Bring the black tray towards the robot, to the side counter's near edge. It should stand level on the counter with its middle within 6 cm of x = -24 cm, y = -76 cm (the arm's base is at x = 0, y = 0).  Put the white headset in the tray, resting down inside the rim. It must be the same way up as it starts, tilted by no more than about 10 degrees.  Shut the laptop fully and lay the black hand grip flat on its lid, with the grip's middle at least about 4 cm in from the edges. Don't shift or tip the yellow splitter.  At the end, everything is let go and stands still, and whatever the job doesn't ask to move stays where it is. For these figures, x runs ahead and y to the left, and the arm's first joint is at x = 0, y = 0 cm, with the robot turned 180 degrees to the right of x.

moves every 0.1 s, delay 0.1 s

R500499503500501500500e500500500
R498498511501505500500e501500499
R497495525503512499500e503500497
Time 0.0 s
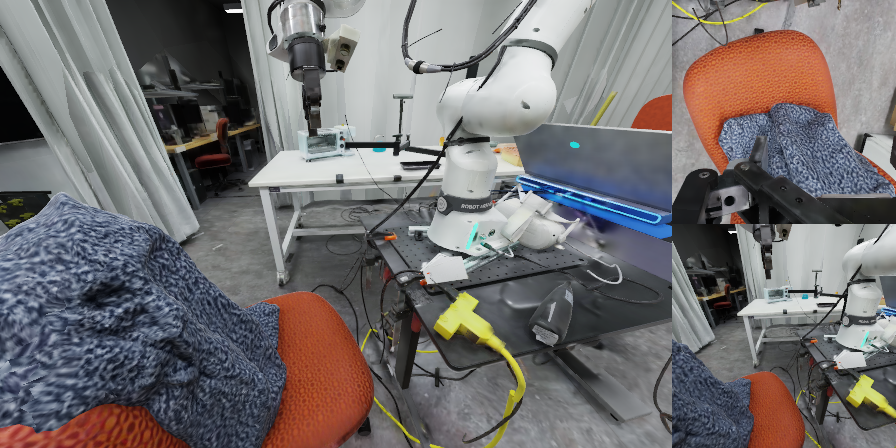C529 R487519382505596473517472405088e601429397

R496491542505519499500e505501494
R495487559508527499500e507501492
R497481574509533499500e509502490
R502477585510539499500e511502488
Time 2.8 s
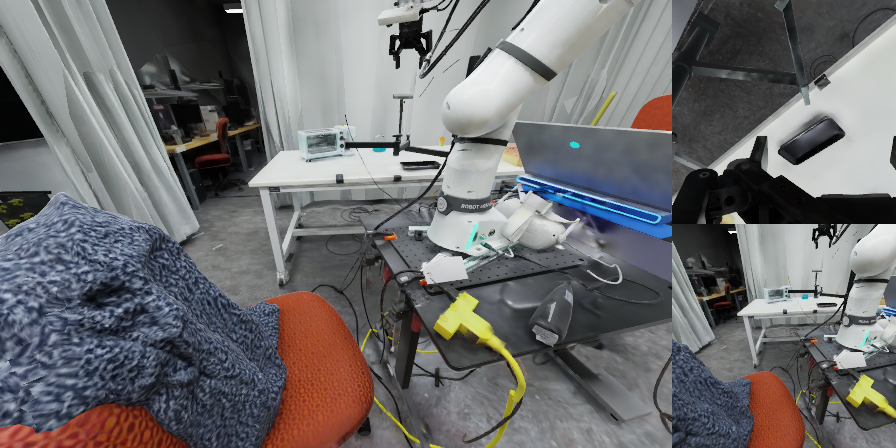C529 R568480498516594530427491568088e607432369

R503496500
hold
hold
hold
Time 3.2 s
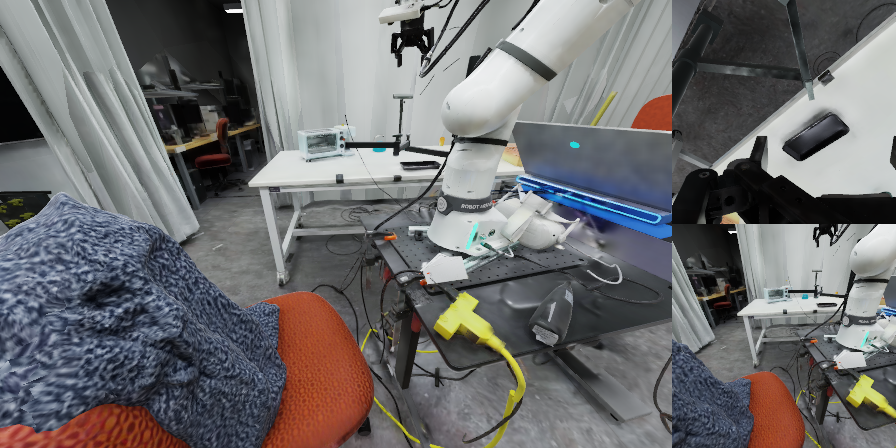C529 R569479498517594530428491568088e607432369

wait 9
R500502501e499499501
R499505504498501502500e495497505
R498510509495503504500e489494512
R497516515492505506500e480490520
R497522523490508509500e471486529
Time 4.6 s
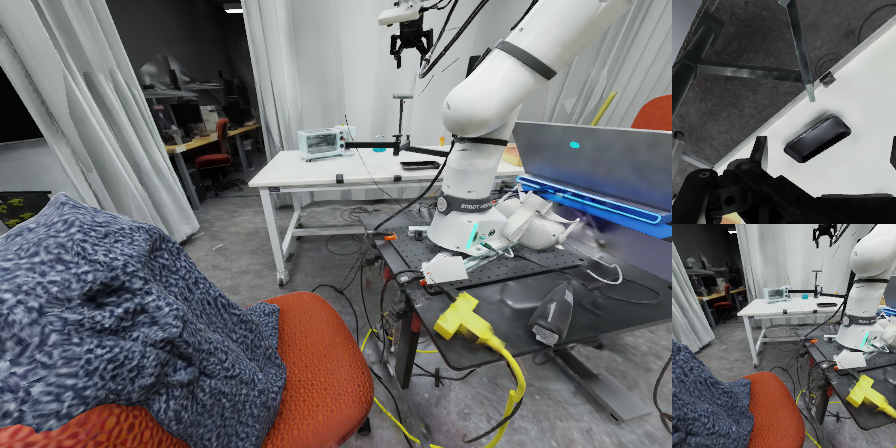C529 R569481499517595528428492569088e605431371

R497527531488510511500e463484539
R499531540487512513500e455484548
R502535550487514514500e450487557
R507539561489516514500e446491566
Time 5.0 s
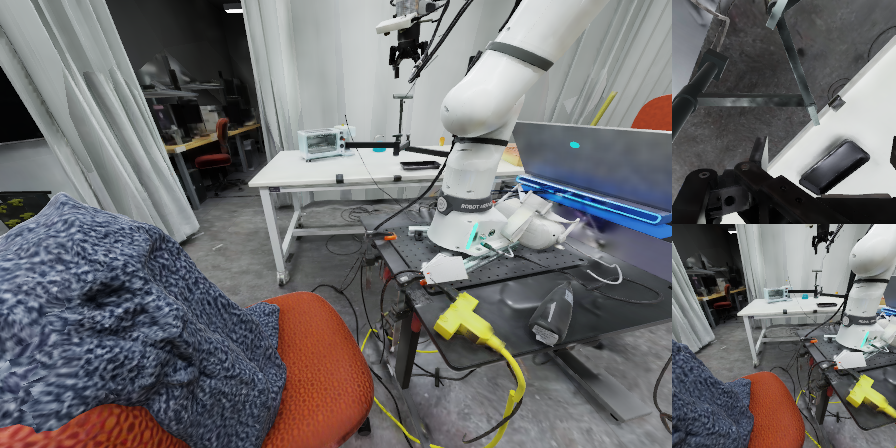C529 R567490505507599512440495580088e596427382

R512543569491518514500e444497574
R518548576493519513500e444505581
R526552582495520513500e446514587
R533556587497521512500e451525592
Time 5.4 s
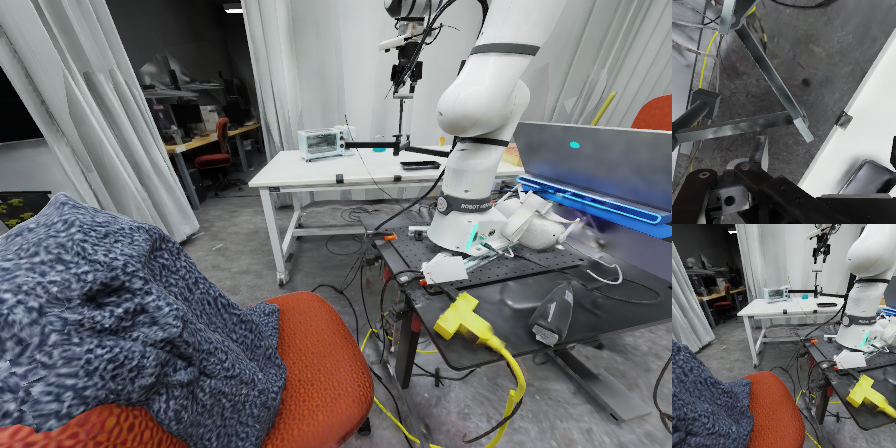C529 R570504522494600501458496591088e582427402

R541559590499521510500e456535594
R549561591502520507500e461545593
R556563590505519505500e468554591
R562566588507518502500e475562587
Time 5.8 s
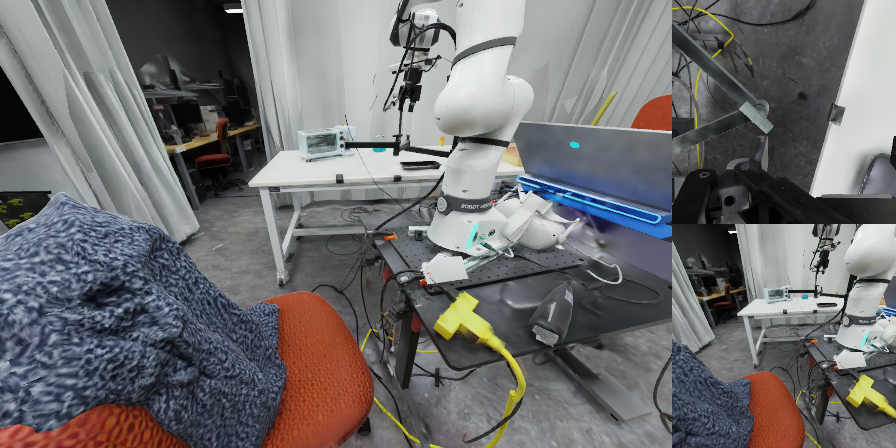C529 R581523544484599501481496598088e570437426

R567568583508516500500e483569582
R569569577509514499500e491574575
R569569570509512497500e498577567
R568568563509510496500e505577559
